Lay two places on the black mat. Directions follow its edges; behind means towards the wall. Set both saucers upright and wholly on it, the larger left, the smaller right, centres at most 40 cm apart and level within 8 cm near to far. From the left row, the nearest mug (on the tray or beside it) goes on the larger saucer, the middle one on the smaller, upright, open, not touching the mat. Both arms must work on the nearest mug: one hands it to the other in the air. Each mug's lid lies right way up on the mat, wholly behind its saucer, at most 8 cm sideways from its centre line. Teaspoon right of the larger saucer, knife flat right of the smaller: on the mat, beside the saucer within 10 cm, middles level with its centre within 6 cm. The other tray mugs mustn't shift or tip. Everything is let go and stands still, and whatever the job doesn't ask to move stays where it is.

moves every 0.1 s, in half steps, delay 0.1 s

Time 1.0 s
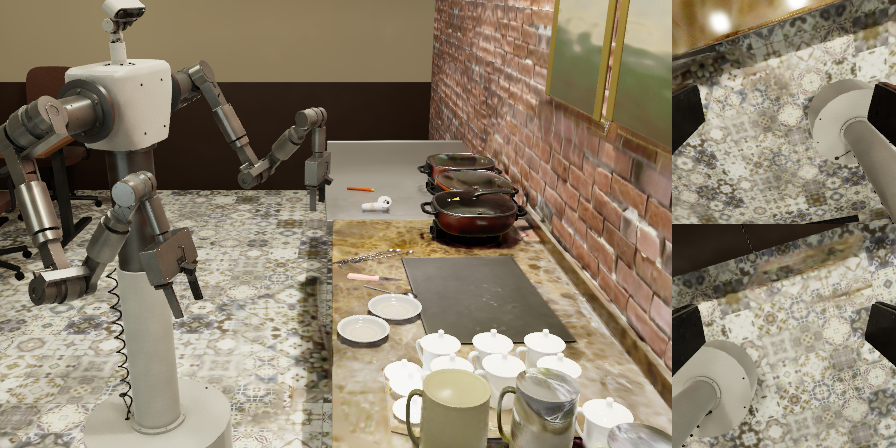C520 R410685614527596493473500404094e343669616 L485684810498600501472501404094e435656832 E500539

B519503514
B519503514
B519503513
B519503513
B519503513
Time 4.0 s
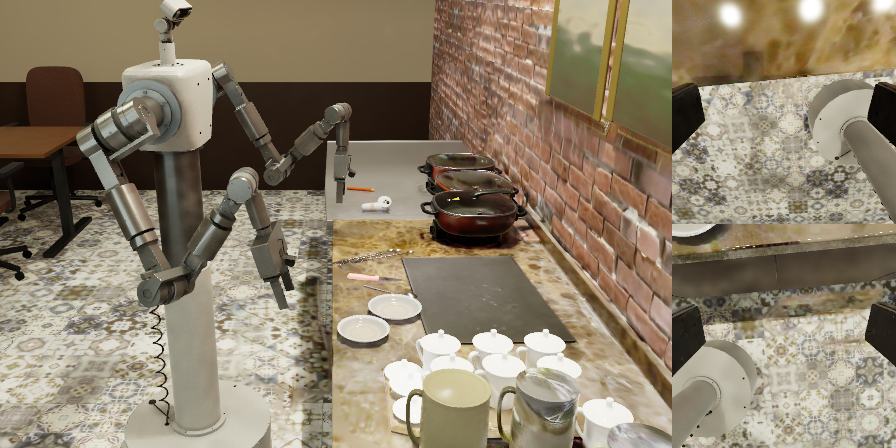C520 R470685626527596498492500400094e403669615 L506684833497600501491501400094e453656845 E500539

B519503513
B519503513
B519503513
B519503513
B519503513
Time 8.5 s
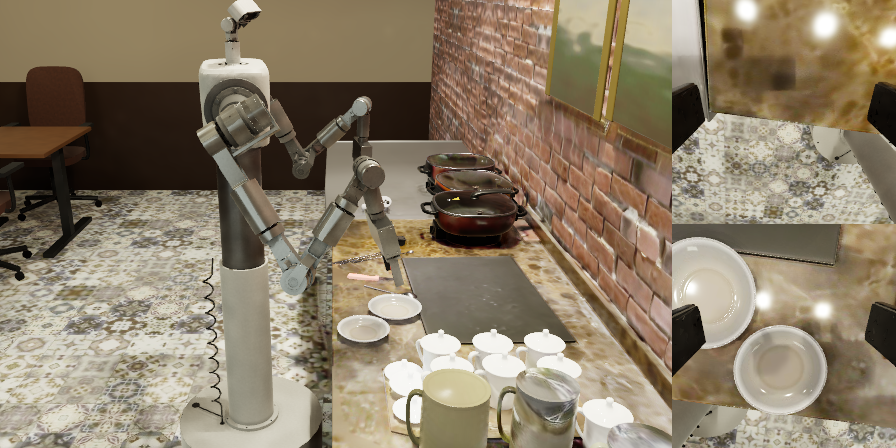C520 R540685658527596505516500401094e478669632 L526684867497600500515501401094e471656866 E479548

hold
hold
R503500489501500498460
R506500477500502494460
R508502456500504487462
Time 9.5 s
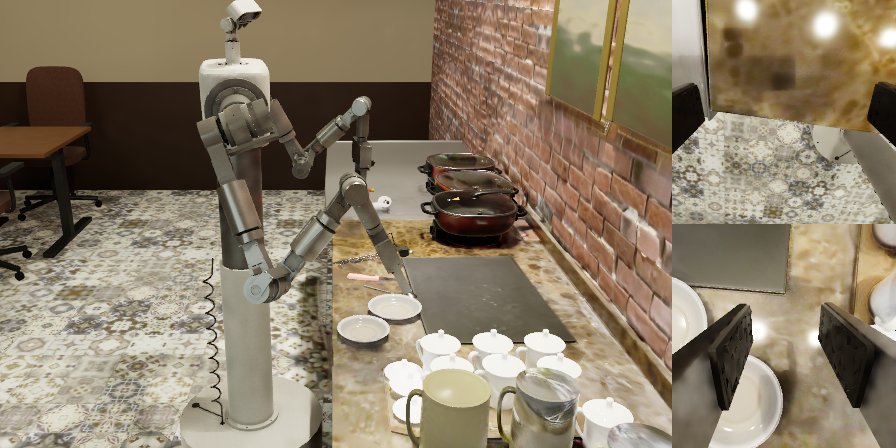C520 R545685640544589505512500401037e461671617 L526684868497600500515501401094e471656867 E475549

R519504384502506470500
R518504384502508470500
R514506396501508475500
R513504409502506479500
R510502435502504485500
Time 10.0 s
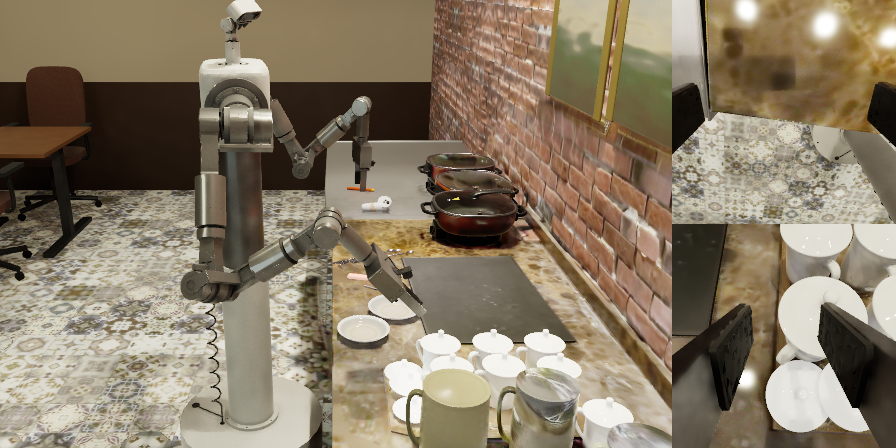C520 R552684607569572503505499400037e430667606 L526684867497600500515501401094e471656866 E475549

R505502459501504489500
R503502482
R501502496
hold
hold
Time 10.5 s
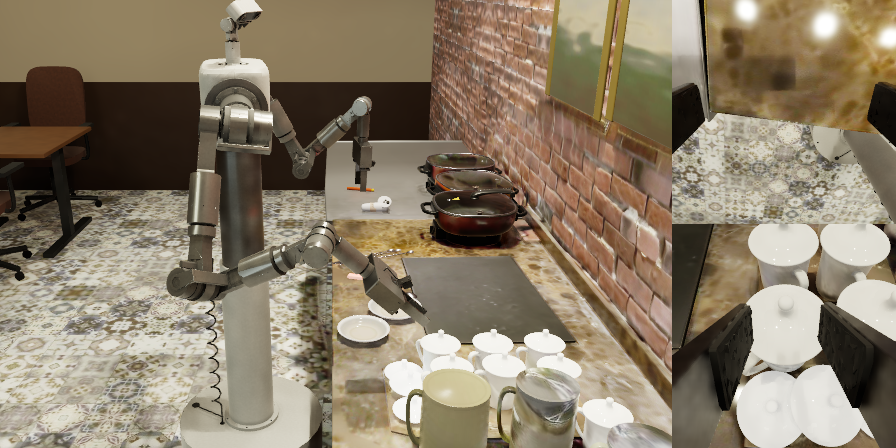C520 R552685599574567502503499400037e424667606 L526684867497600500515501401094e471656866 E475549

R512512499
R525524499
R535532500
R544538500
R538532501
R529526500
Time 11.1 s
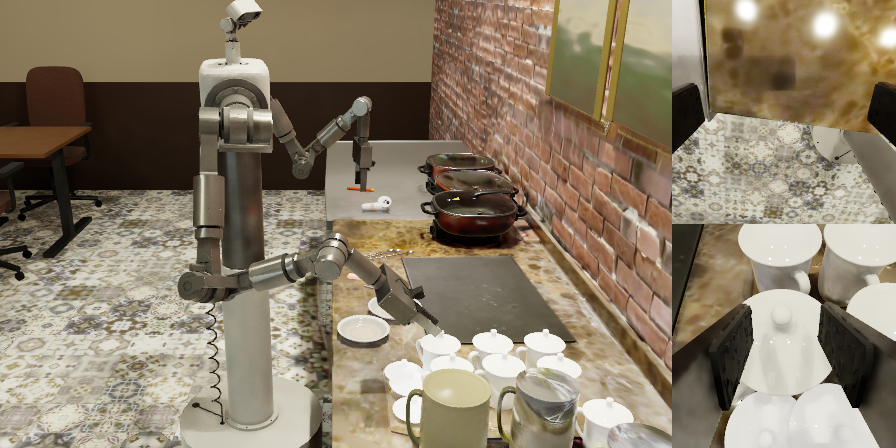C520 R560692598574567501502499400037e429668608 L526684867497600500515501401094e471656866 E475549

R521516500
R515510502
R508506500
hold
hold
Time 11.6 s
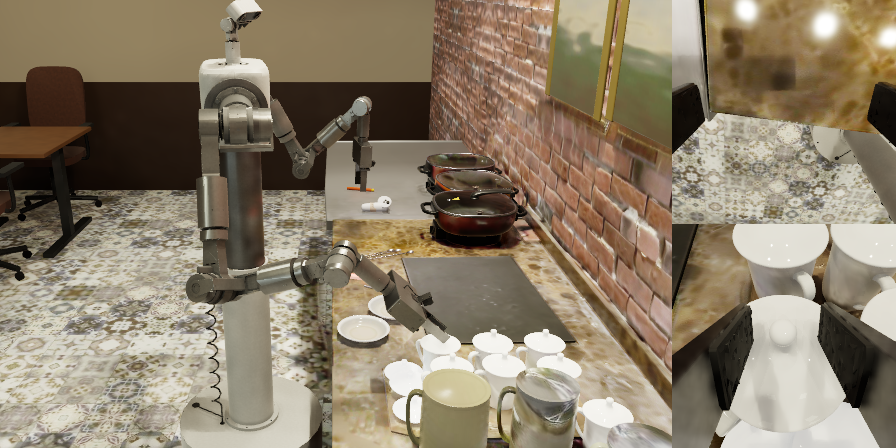C520 R565696598574567501502500400037e433670610 L526684867497600500515501401094e471656866 E475549

hold
R500500500500500500463
R500500500500500500463
R500500500500500500483
R500500500500500500485
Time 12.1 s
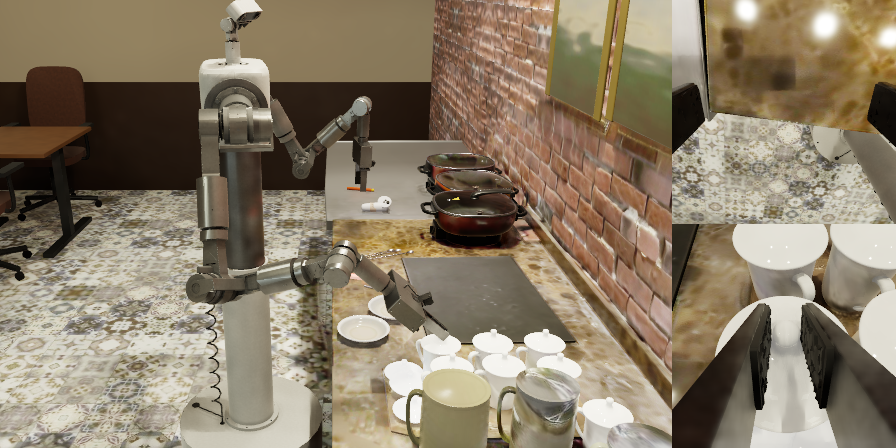C520 R565696598574567501502500400016e433670610 L526684867497600500515501401094e471656866 E475549

R500500500500500500485
R500500500500500500485
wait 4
R500490500
R500480500
R503468510
R508456519
R523472550500498500490
R537490577
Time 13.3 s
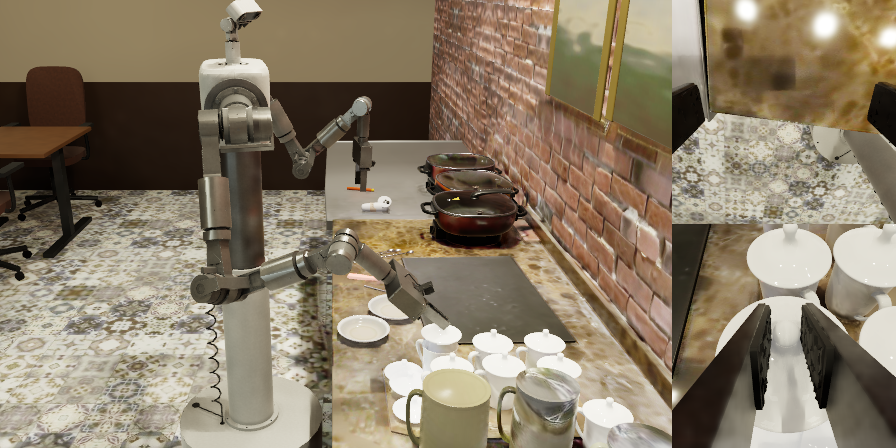C520 R566689602574567501502500400016e437670611 L526684867497600500515501401094e471656866 E475549

R545504597502494499490
R549512609500492500490
R550514612500494500490
R552514614502494499490
R551514616500494500490
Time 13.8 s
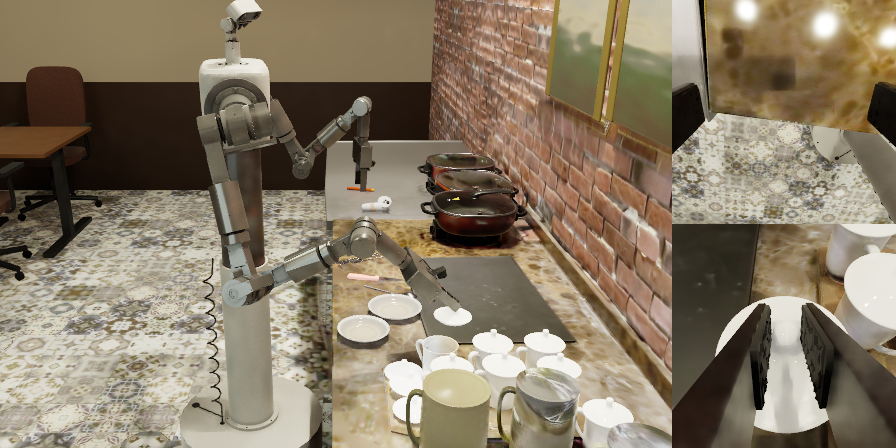C520 R577691626573568505507500400016e449674622 L526684867497600500515501401094e471656866 E475549

R550514614499494498490
R550514614501492498490
R551514616502492499490
R550514614500494500490
R550514614500494500490
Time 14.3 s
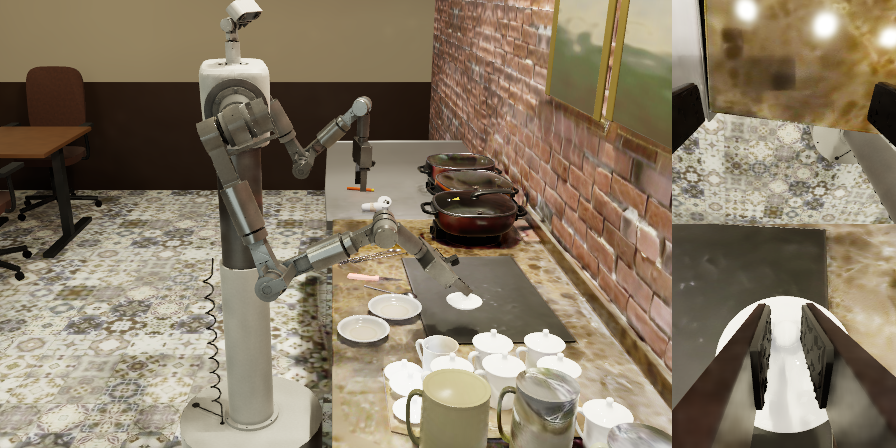C520 R592696660573567510514500401016e463675643 L526684867497600500515501401094e471656866 E475549

R550514614500494500490
R552514614500494500490
R550514614500492500490
R551512616502492499490
R550514614502494499490
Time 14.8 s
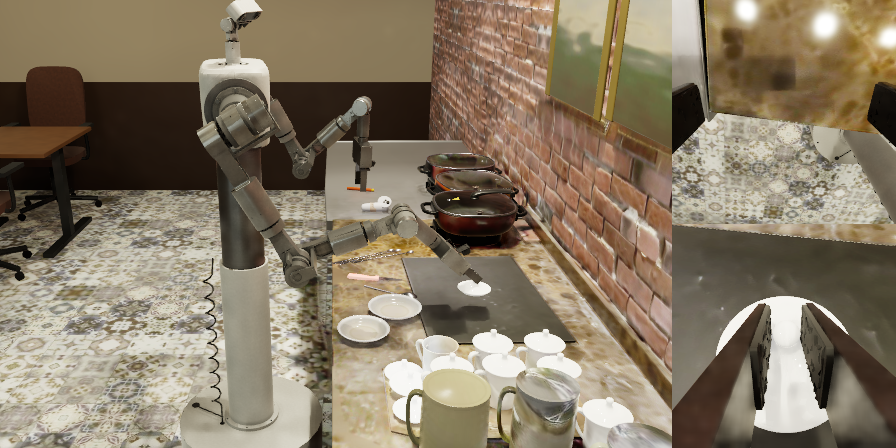C520 R605701690572568514520500402016e475671661 L526684867497600500515501401094e471656866 E475549

R550512614499494498490
R550512612499494498490
R549512609500494500490
R543510598500494500490
R539510591500494500490
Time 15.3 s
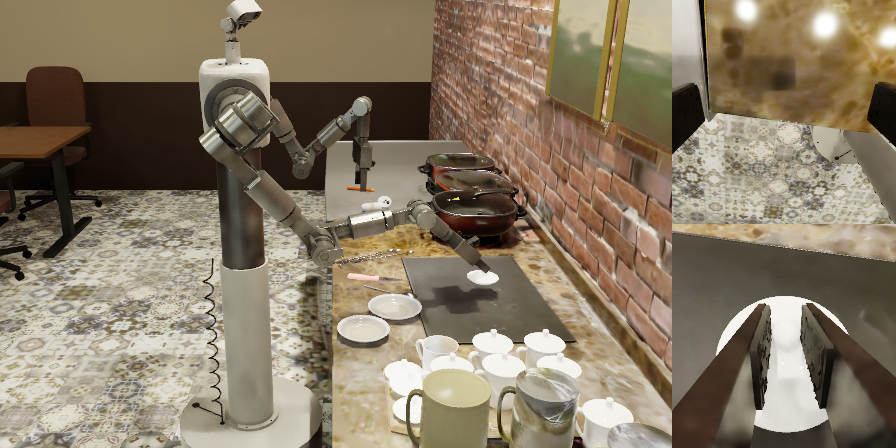C520 R618706720571568518525500403016e488662676 L526684867497600500515501401094e471656866 E475549

R536514579500494500490
R533512570
R524520553
R519528542e534468511
R511530524e525480501
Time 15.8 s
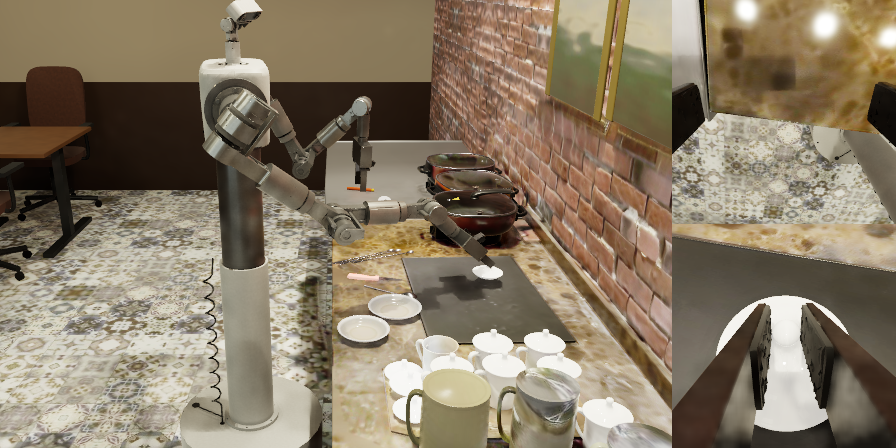C520 R626711739570568521528500404016e499651685 L526684867497600500515501401094e471656866 E475549

R505532503
R500524500
R500516500
R502508499
hold
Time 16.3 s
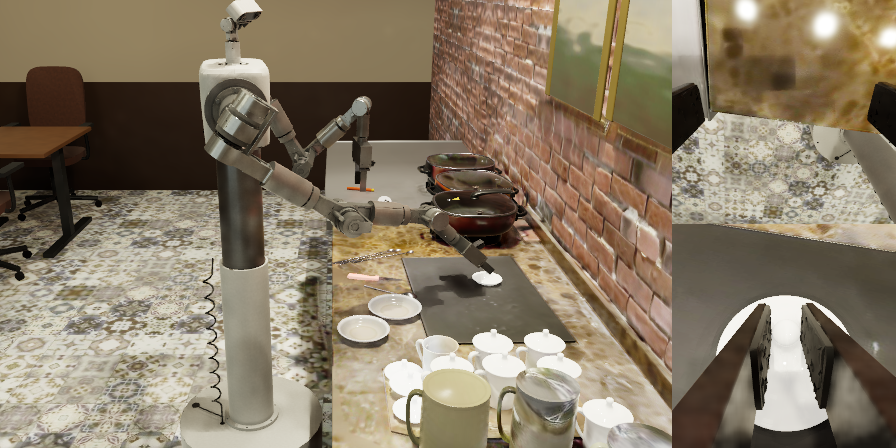C520 R627717741571568521528500404016e503648686 L526684868497600500515501401094e471656866 E475549

hold
hold
R498498501500500500521
R498498501500500500521
R500498500500500500510
hold
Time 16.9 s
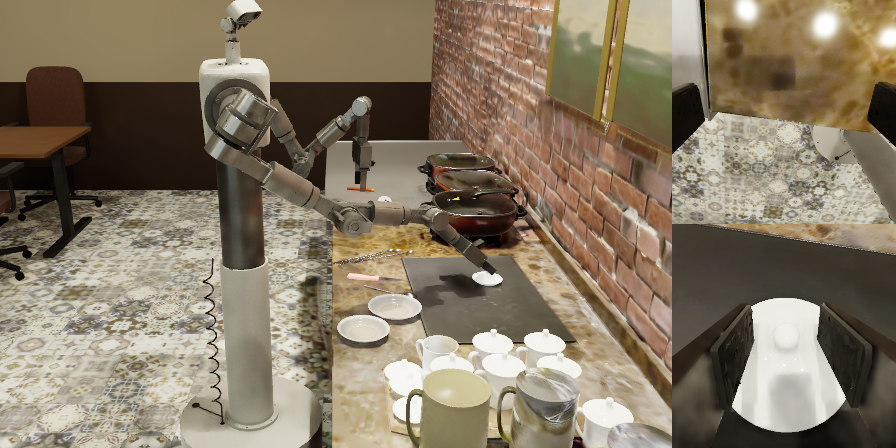C520 R627717741571567521528500404036e503648686 L526684868497600500515501401094e471656866 E475549

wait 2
R496488499
R489476497
R466470491
R446464485
R409480474502516514500
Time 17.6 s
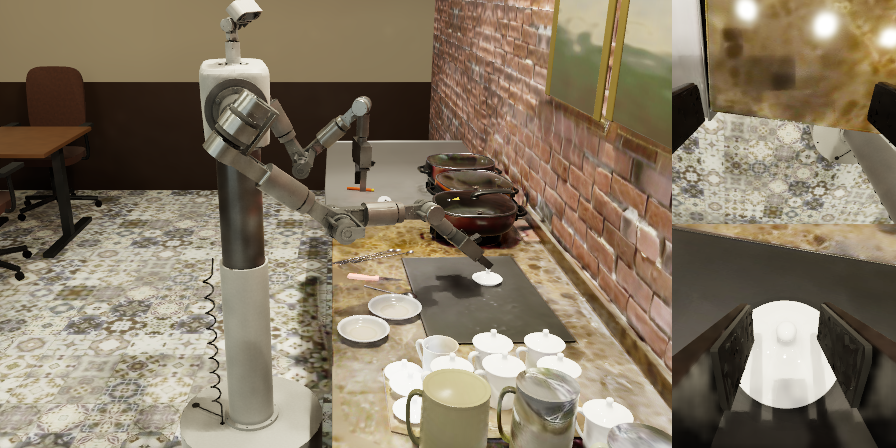C520 R622711740571567521529500404036e497653685 L526684868497600500515501401094e471656866 E475549

R387494468503532526500
R376500469503536530500e446522522
R370504469503538532500e457516517
R373502466503538532500
R371502467504538534500
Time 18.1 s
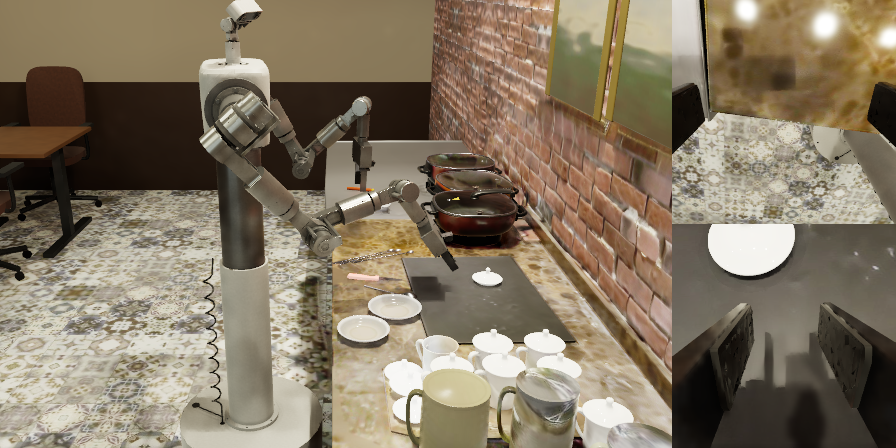C520 R592709730556583503497506400036e481661689 L526684867497600500515501401094e471656866 E475549

R371500467503538532500e474506512
R372500469503538532500e483510499
R384500467503534530500
R392500471504534528500
R420500482502524520500
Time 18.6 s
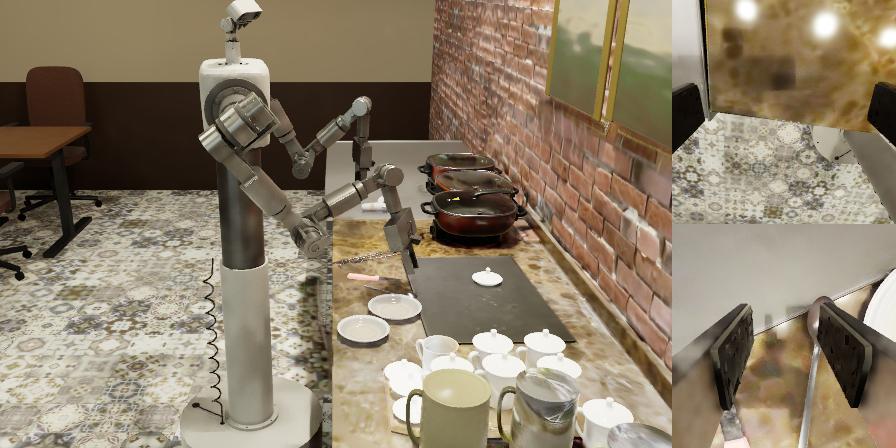C520 R558709721527596491460503408036e474662693 L526684867497600500515501401094e471656866 E475549

R449500488501514512500e509510474
R476500495502508506500e516512468
R496500495
hold
hold
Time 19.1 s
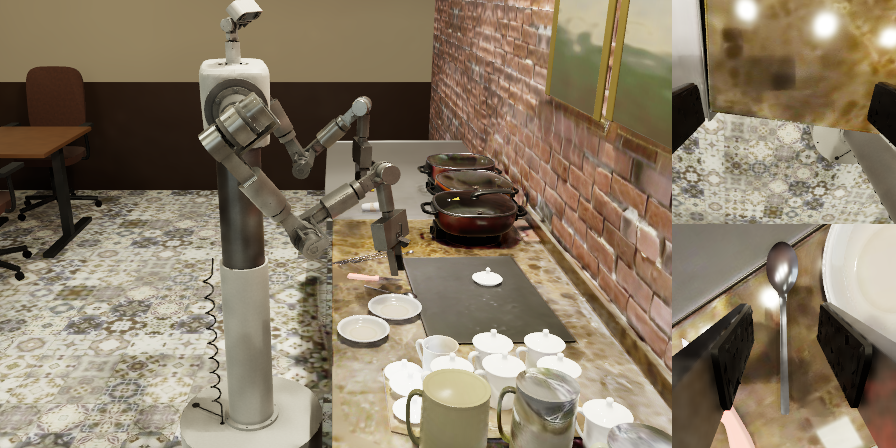C520 R549709718518598490451500413036e473663691 L526684867497600500515501401094e471656866 E475549

hold
R495514504500500500488
R488526508500500500488
R480540510
R477554513500502500500e490518474
R484552509e501516466
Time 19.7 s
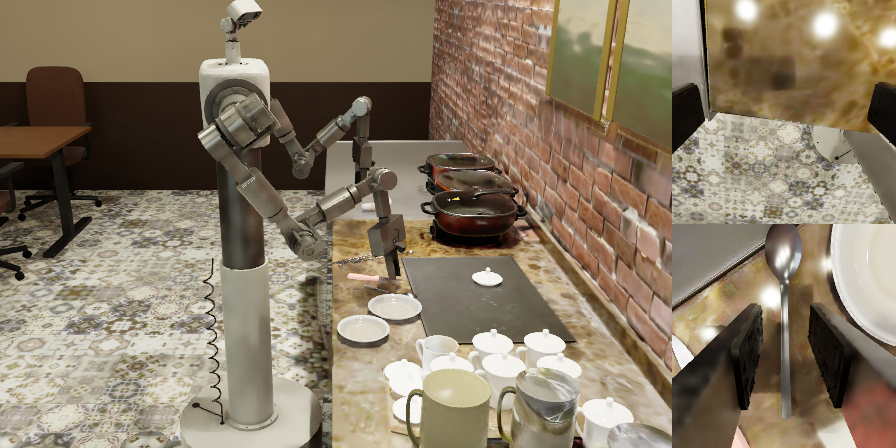C520 R547714720518598490450500413025e470665691 L526684867497600500515501401094e471656866 E475549

R492548502
R498538501
R501532498
R503522497e516504477
R503514497e520504475
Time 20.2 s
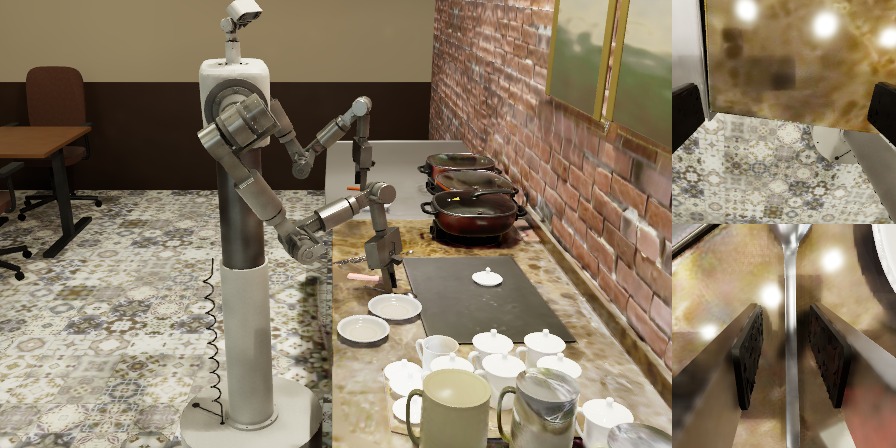C520 R544726722518598491450501413025e469668686 L526684867497600500515501401094e471656866 E475549

R503506497
hold
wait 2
R500504500
R502506499
R500504500
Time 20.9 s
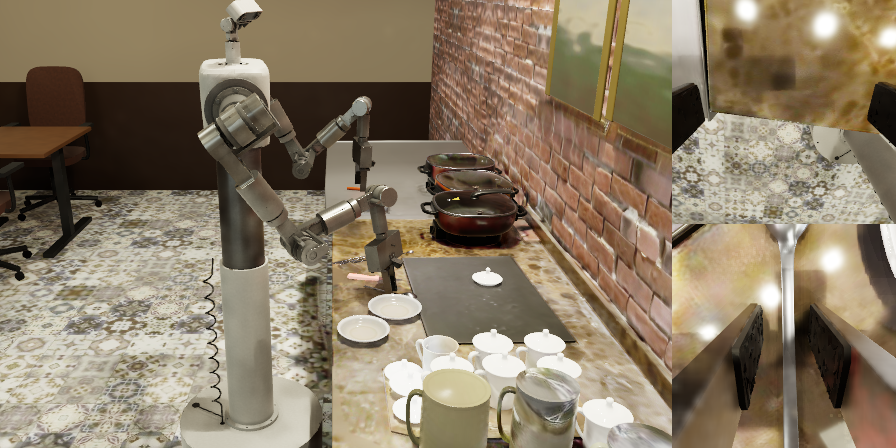C520 R545728721518598490450500413025e471668683 L526684867497600500515501401094e471656866 E475549

R500500500
hold
R500500500
R498498501
hold
R499498498500500500475
R499498498500500500475
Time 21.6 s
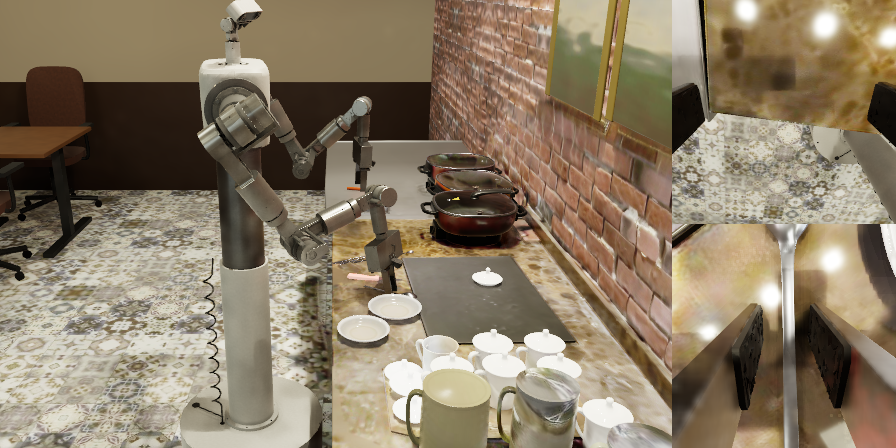C520 R545727722518598490450501414016e471668683 L526684867497600500515501401094e471656866 E475549

R501498496500500500494
R499496498500500500495
R500498500500500500495
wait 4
R500490500
R500480500
R510464497
R520454496
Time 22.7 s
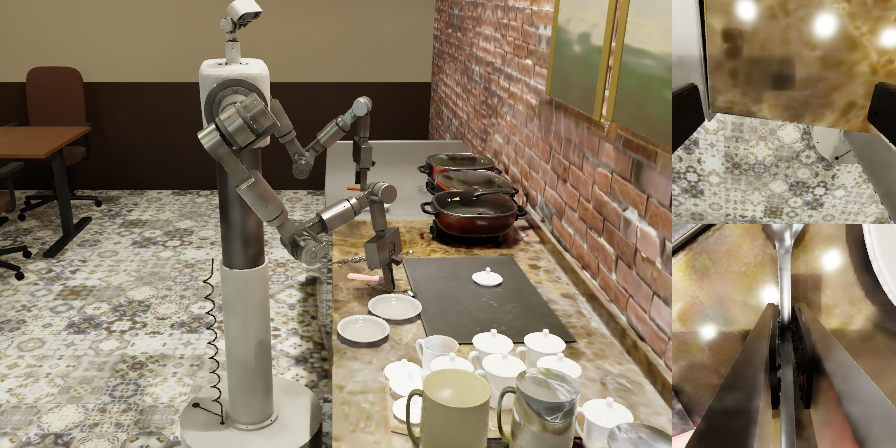C520 R544725721518598490450501413006e471668683 L526684867497600500515501401094e471656866 E475549

R555462490500488500495e565482479
R585474483500474500495e585474462
R607482473498464499495
R615490474499458498495
R610492476500460500495
